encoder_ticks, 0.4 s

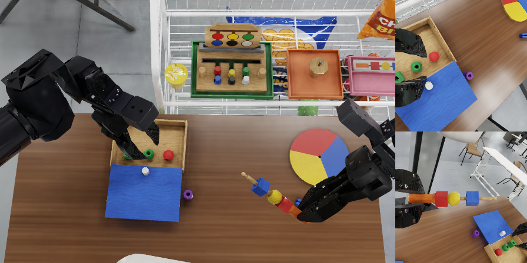R joints -64 -79 74 -117 -57 52 71, 263 -208 213, -39 69 -61, 74 -16 -65, 16. L joints -67 40 -82 -83 8 4 -77, 421 89 100, -29 -36 -89, -80 60 1, 35. Camera 148 -12 1070, 31 0 -95, -2 -100 0
1316,1154,2892,718,1401,2636,2854,16,1286,2499,1119,1099,2135,2092,1175,35

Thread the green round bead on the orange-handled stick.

1316,1154,2892,718,1401,2636,2854,0,1279,2503,1106,1088,2099,2095,1185,36
